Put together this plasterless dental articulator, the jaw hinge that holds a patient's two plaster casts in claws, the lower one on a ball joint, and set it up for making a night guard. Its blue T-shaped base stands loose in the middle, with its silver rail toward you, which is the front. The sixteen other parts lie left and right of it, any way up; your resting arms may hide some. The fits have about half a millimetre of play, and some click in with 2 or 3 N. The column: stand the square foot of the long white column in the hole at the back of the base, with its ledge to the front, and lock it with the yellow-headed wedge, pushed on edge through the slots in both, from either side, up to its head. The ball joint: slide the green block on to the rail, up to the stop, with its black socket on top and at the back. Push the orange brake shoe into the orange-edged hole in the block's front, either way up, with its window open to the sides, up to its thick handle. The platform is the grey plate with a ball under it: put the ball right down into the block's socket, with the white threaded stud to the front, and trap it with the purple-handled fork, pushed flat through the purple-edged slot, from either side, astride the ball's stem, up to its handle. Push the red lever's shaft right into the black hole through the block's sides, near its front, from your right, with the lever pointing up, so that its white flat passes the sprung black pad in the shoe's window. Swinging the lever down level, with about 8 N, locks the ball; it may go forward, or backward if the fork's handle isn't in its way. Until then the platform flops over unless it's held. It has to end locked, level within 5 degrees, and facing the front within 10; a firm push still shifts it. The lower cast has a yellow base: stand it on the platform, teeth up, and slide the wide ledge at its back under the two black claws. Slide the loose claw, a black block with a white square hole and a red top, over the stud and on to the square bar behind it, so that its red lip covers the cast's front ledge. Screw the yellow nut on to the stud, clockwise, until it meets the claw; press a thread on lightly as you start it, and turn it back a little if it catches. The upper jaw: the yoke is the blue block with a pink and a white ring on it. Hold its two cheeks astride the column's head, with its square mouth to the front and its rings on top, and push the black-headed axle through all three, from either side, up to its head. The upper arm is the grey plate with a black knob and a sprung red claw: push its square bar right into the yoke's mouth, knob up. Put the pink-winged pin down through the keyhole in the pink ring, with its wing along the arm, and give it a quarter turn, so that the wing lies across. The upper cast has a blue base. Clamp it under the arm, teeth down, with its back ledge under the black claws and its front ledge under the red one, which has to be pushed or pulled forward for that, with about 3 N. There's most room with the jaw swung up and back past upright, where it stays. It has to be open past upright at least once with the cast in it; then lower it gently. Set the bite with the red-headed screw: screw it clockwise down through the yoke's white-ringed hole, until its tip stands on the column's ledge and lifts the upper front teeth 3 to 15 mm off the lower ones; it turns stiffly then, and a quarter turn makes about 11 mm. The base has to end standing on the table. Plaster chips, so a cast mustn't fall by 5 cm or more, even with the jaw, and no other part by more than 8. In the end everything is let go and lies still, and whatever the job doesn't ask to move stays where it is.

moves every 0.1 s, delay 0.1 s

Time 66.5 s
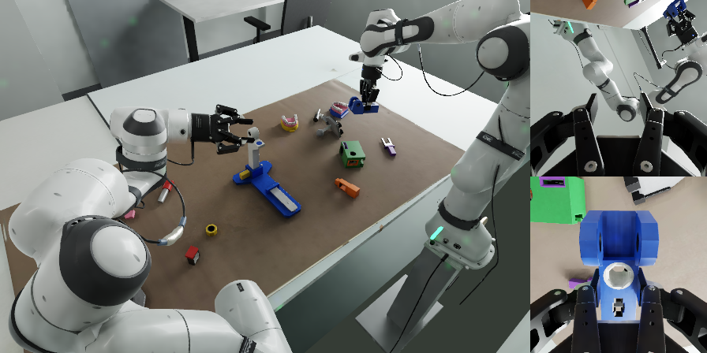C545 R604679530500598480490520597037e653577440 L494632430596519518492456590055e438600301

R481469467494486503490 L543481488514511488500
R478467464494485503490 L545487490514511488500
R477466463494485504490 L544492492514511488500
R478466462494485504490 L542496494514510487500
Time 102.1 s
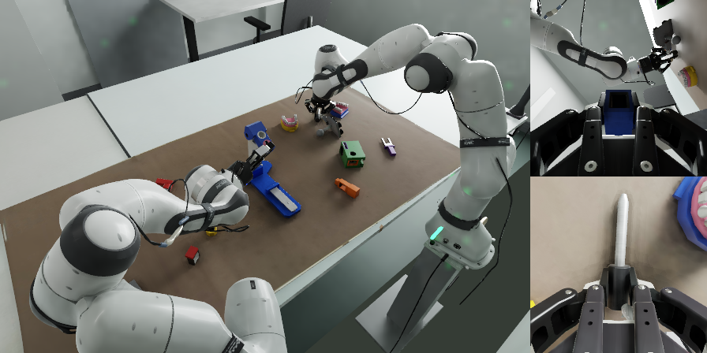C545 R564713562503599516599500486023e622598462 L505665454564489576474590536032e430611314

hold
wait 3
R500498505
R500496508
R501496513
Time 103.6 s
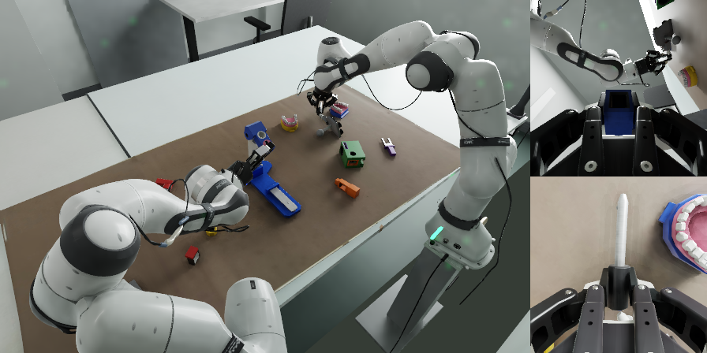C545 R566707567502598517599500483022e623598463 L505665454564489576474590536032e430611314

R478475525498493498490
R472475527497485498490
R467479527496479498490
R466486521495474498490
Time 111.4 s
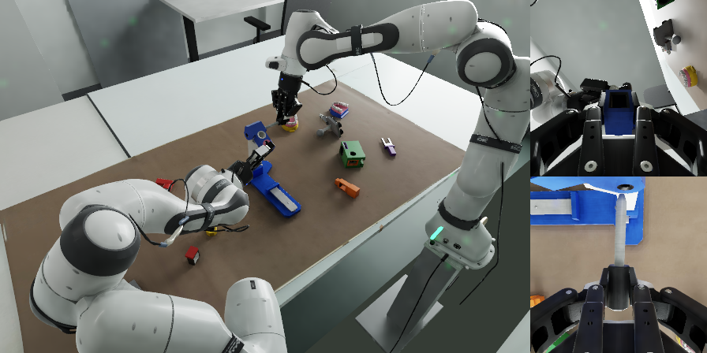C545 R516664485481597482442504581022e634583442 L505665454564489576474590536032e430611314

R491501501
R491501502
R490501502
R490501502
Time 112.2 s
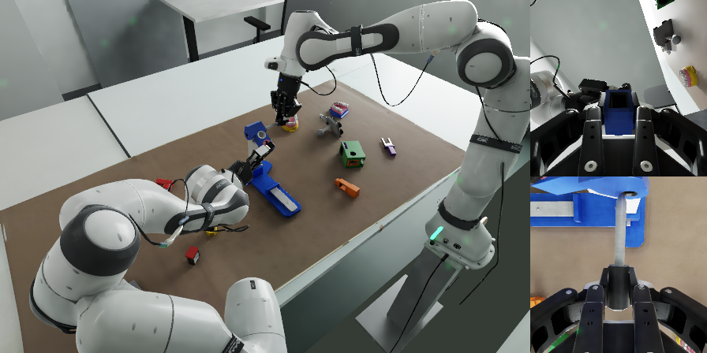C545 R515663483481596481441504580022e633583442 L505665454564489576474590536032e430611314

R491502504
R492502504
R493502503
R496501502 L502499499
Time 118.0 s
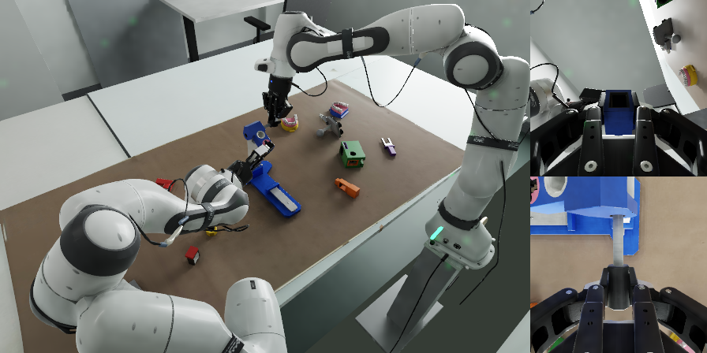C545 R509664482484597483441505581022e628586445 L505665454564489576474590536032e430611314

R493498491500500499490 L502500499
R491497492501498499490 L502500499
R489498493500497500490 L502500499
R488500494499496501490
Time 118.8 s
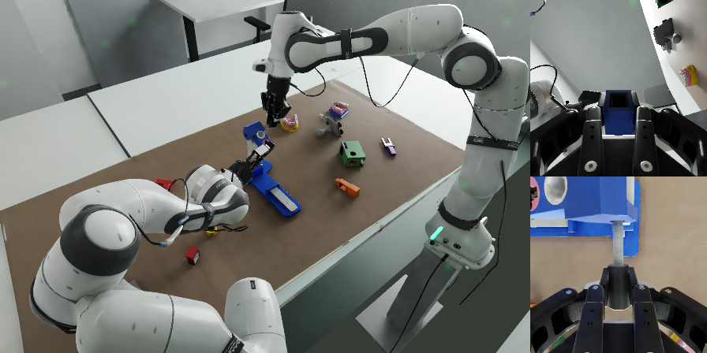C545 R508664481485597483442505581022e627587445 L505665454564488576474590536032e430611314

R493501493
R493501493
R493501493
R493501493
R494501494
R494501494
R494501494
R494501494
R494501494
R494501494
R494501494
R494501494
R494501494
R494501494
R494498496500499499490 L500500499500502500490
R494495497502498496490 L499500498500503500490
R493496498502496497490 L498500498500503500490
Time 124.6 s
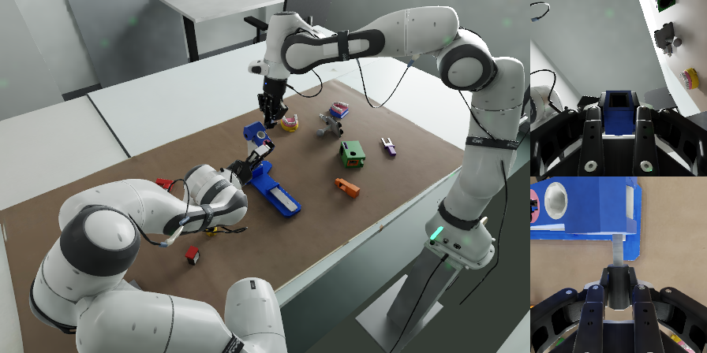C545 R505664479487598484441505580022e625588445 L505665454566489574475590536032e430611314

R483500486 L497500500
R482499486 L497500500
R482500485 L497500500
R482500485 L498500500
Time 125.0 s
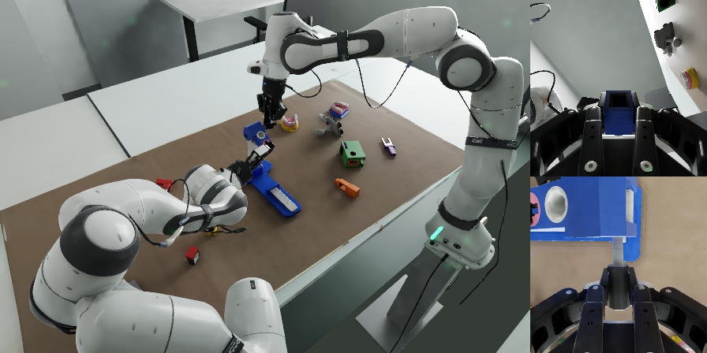C545 R505664479487598484441505581022e624588445 L505665454566489574475590536032e430611314

R482500485 L498500500
R482500486 L498500501
R482500486 L498500501
R482500486 L498500501
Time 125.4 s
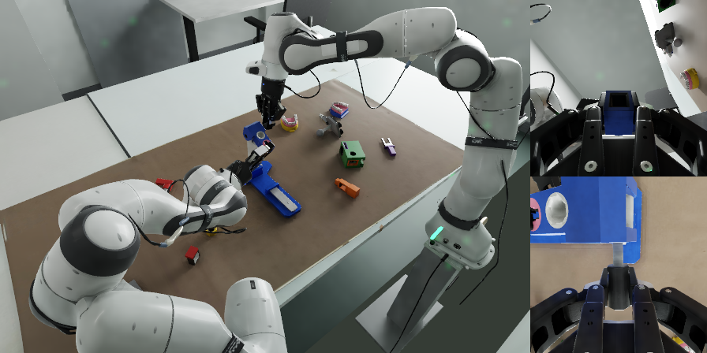C545 R504664478487598484441506581022e624589445 L505665454566488574475590537032e430611314

R482500486
R483500486
R483500486
R483500486
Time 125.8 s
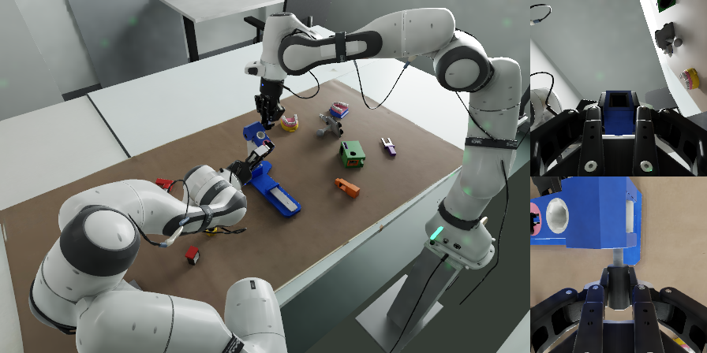C545 R503664478487598484441505581022e623589445 L505665454567488574475590537032e430611314

R482500486
R481500485
R481500484
R481500484
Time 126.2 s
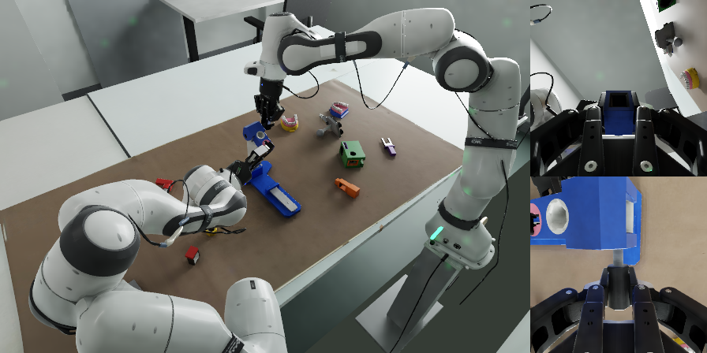C545 R503663478487598484441505581022e623589445 L505665454566488574475590537032e430611314

R482500485
R482500485
R482500485
R482500485
R483500485
R483500485
R483500485
R483500485
R483500485
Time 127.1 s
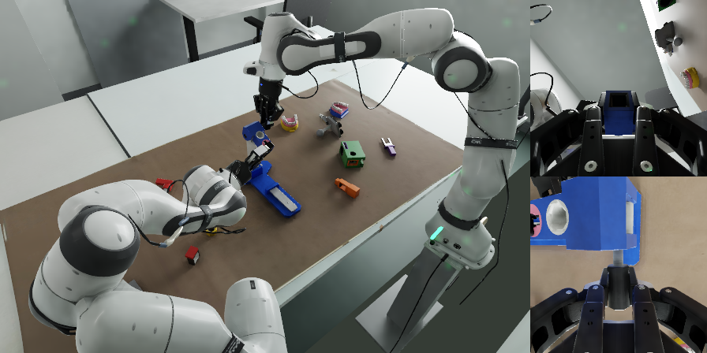C545 R502663477487598484441505581022e622590446 L505665454566488574475590537032e430611314

R483501485
R483501485
R484500485
R484500486
R485501486
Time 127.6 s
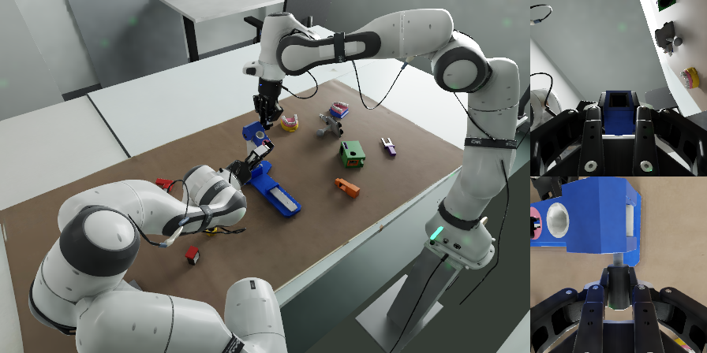C545 R502663477487598484441505581022e622590446 L505665454566488574475590537032e430611314

R486500487
R486500487
R486500487
R486500487
R486500487
R487500487
R487500487
R487500488
R487500488
R488500488
R488500488
R489500489
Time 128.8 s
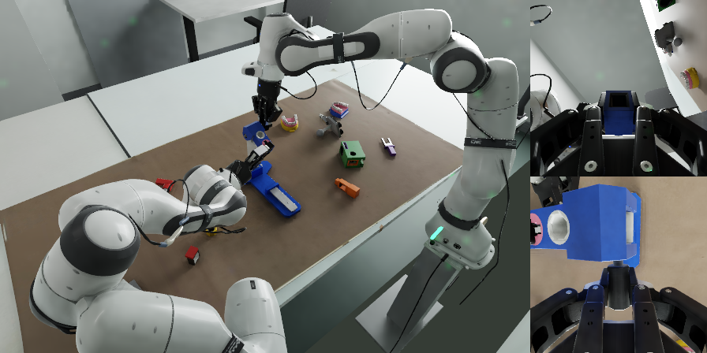C545 R501663476487598484441505581022e622590446 L505665454566488574475590537032e430611314

R489500489
R489500489
R489500489
R490500489
R490500490
R490500490
R490500490
R490500490
R491500490
R491500490
R491500491
R491500491
R491500491
R491500490
R490500490
R490500490
R489500489
R489500489
R489500489
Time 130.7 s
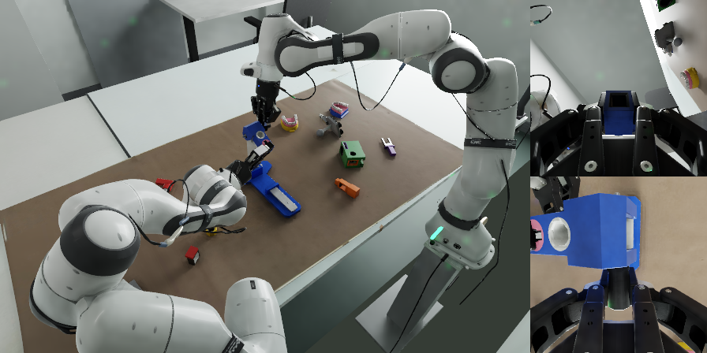C545 R500664476487598484441505581022e621591446 L505665454566488574475590537032e430611314

R489500489
R490500490
R490500490
R491500491
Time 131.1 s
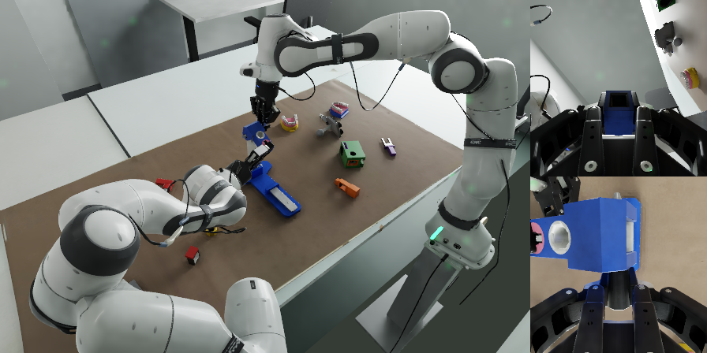C545 R499664475486598484441505581022e621591446 L505665454566488574475590537032e430611314

R491500491
R492500491
R492500491
R492500491
R492500491
R492500491
R492500491
R492500491
R492500491
R492500491
R497500496500500500490
R501499500
R501499500500500500514
R501499500500500500512
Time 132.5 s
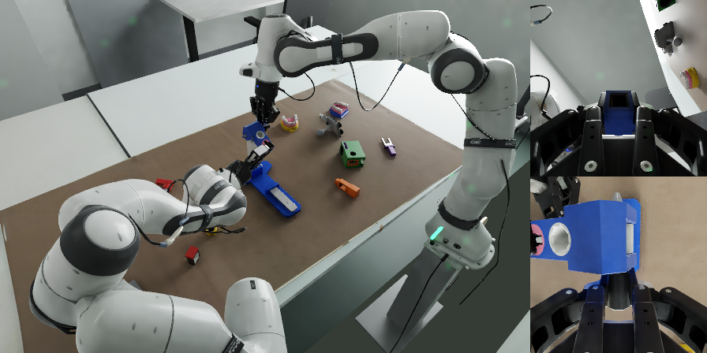C545 R499664475486598484441505581022e621591446 L505665454566488574475590537032e430611314

R501499500500500500512
R502500499500499500507
R506500497
R506500497
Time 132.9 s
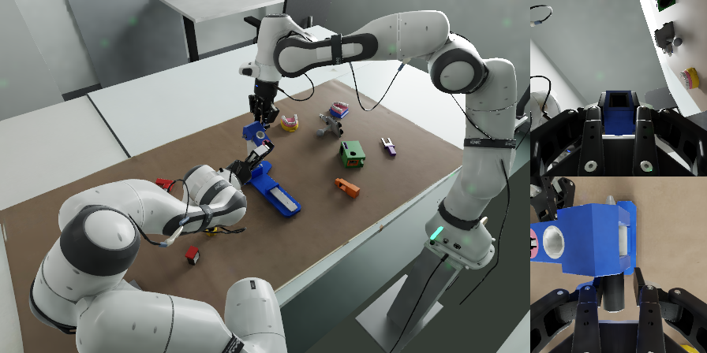C545 R498663476485598484442504581034e621591446 L505665454566488574475590537032e430611314

R506500497
R506500497
R506500497
R505500498
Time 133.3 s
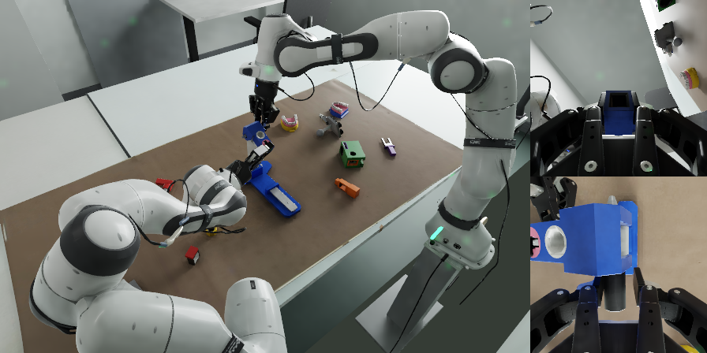C545 R498663475485597483442505581034e621591446 L505665454566488574475590537032e430611314

R504500499
R504493501
R504485503
R506470505
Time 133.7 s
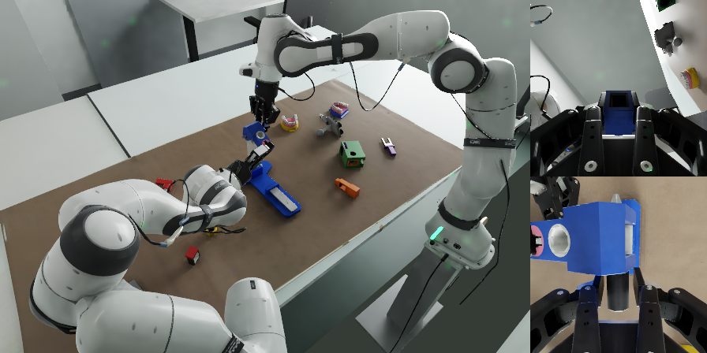C545 R499663475486598483441506581034e621591446 L505665454566488574475590537032e430611314

R506457508
R504463506
R502475504
R500489501
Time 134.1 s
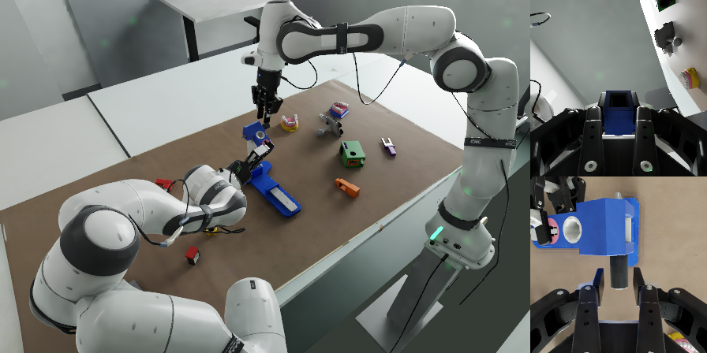C545 R501654477486598484441505581034e622590446 L505665454566488574475590537032e430611314

R499497500
hold
hold
hold
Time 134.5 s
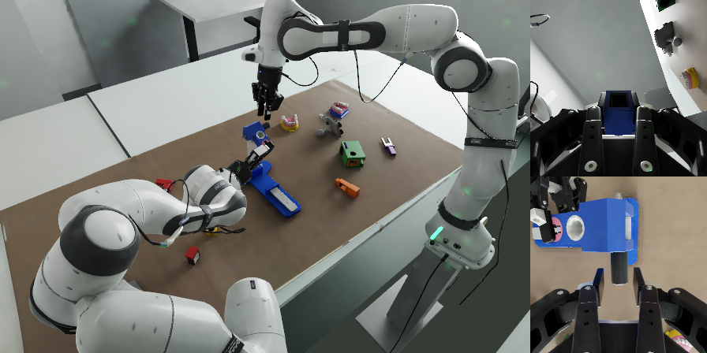C545 R501653477486598484441505581034e622590446 L505665454566488574475590537032e430611314

R498499500
R498499500
hold
hold
hold
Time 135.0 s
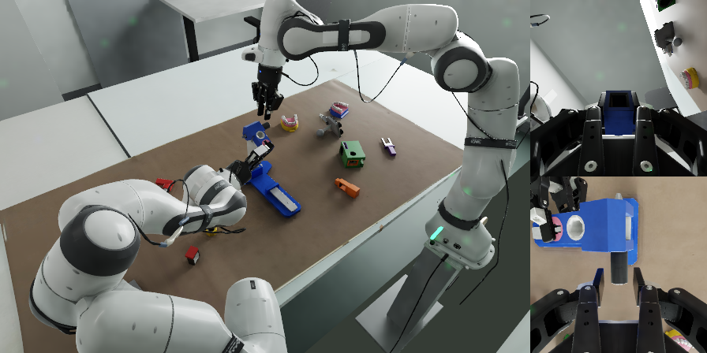C545 R501652477486598484441505580034e622590446 L505665454566488574475590537032e430611314

hold
R498501500 L500502500502500502490
R498501500 L500504501505500503490
R499501499 L500505501507500505490
L500507501509500506490
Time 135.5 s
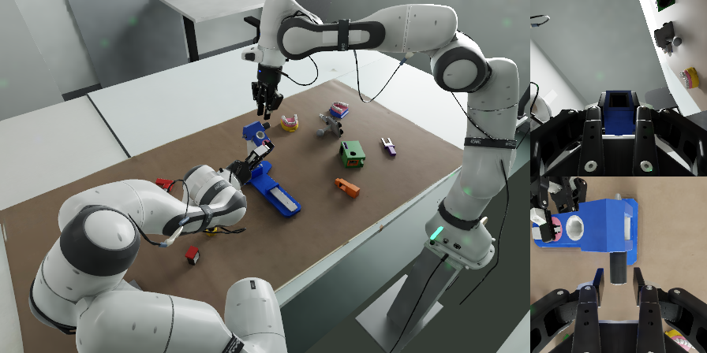C545 R501652477486598484441505580034e622590446 L505665454566488574474589537032e430611314

L500507502510500506490
L500508502511501507490
L501506503509501505490
L501505503507501504490
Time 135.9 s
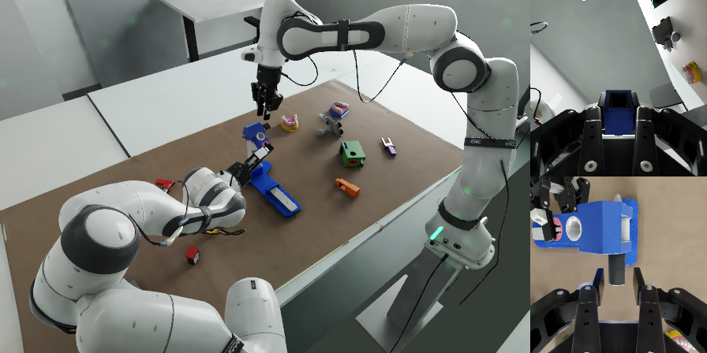C545 R501653477486598484441505580034e622590446 L504667454566487574470586542032e430611315

L501504502505501503490
L501503502505502502490
L501503502504502502490
L501503502504502502490
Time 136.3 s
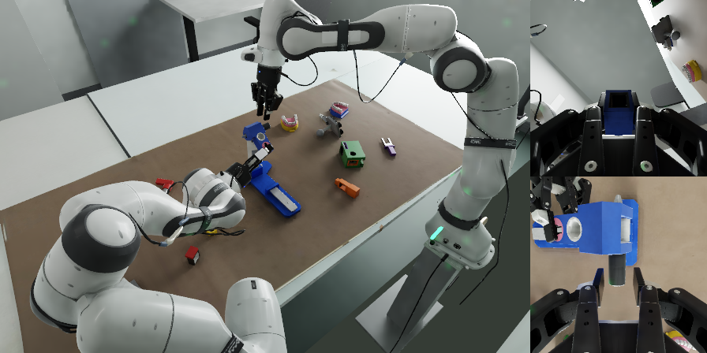C545 R501653477486598484441505580034e622590446 L504667454566487574469584543032e430612315

L501502503504501502490
L501501503
L501500503
L501499502
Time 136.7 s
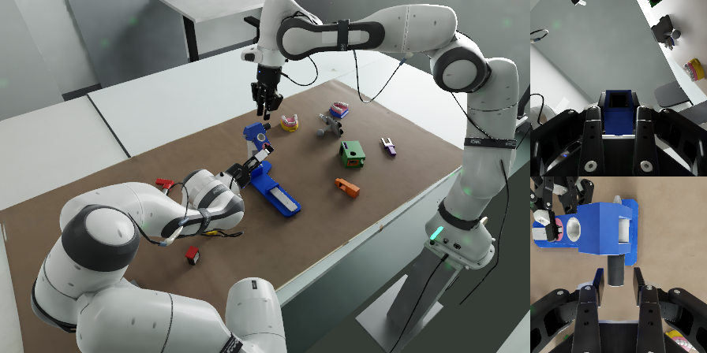C545 R501653477486598484441505580034e622590446 L504668454567486573467582547032e429613316

L502499501
L502499501
L502499501
L502499501
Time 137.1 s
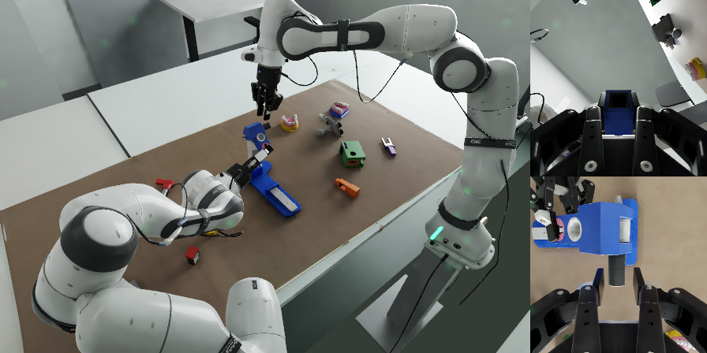C545 R501653477486598484441505580034e622590446 L504668454567485572468582547032e429614316

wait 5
L500499500499500500514
L500499500499500500512
L500499500499500500512
L500499500499500500507
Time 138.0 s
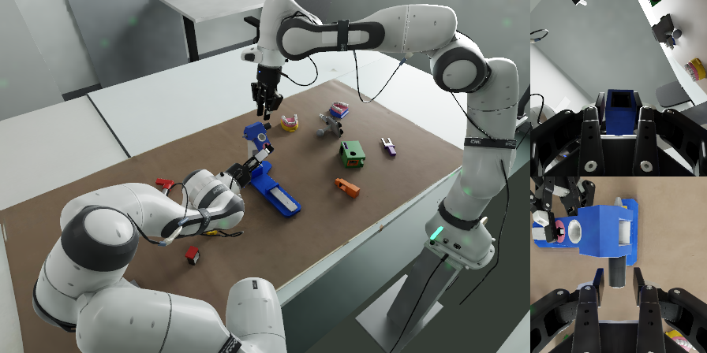C545 R501653477486598484441505580034e622590446 L505668454567485572468582547041e429614316

hold
hold
hold
hold
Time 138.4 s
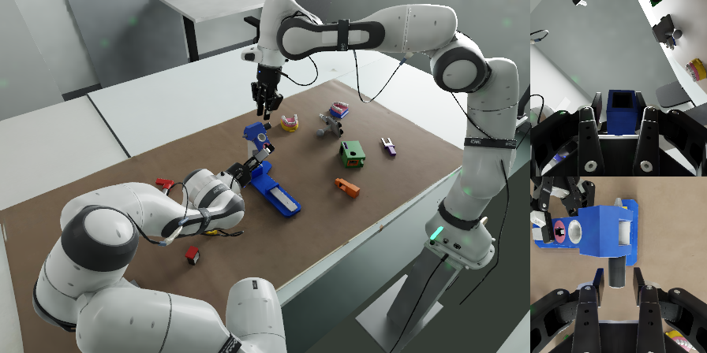C545 R501652477486598484441505580034e622590446 L505668454568485572467582547044e429614316

hold
hold
hold
L494501494
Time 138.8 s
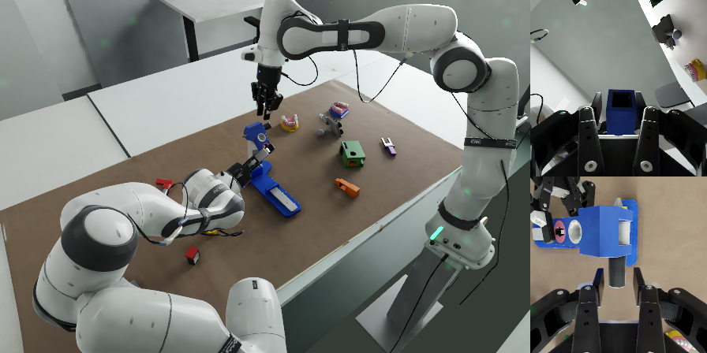C545 R501652477486598484441505580034e622590446 L505668455567485572468582547044e429614316

L489502488
L480504477
L474506466
L471507460502503504500
L471506458503505507500
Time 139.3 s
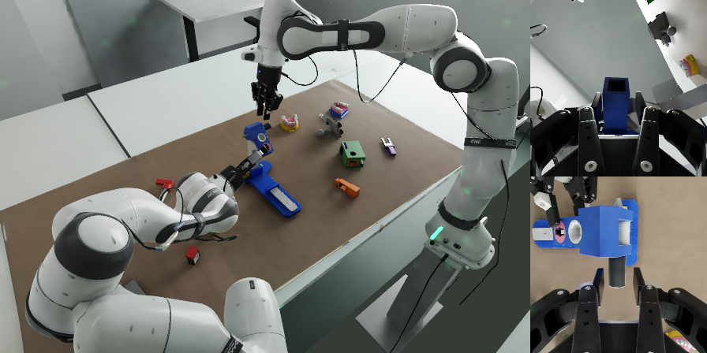C545 R501652477486598484441505580034e622590446 L498669451566486574467583545044e428613311

L472505460504509514500
L475504464504512519500
L474504466504514522500
L473505468504515524500
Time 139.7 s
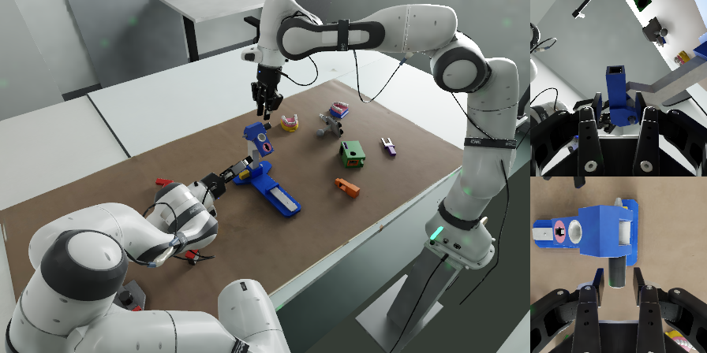C545 R501652477486598484441505580034e622590446 L487669442572491569460576552044e430609301

L469505469505516524500
L466505470505516523500
L474505477504512517500
L472506477504512515500
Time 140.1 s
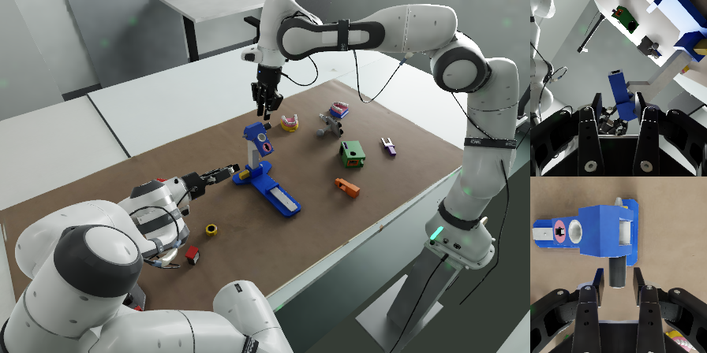C545 R501652477486598484441505580034e622590446 L476669434581505558452562562044e436602297

L470507474504514515500
L473506475504513513500
L467505474505513513500
L465506472505514513500
